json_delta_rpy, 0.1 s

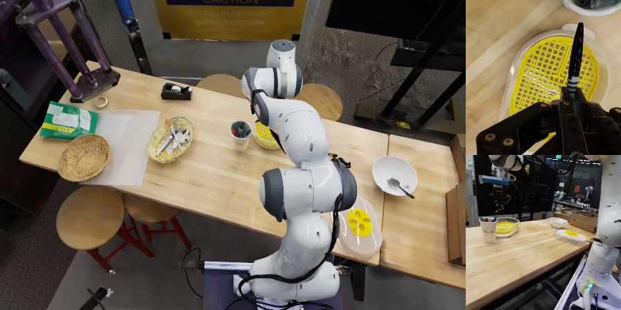R 626 22 174, -1 -1 -100, 87 50 -1, 9. Camera -113 175 1202, 47 0 -88, 0 -100 0

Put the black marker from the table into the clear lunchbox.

{"arm": {"position": {"x": 4.0, "y": -7.6, "z": -10.0}, "rotation": {"roll": -0.2, "pitch": 0.0, "yaw": -1.7}, "grip": 0.00}}
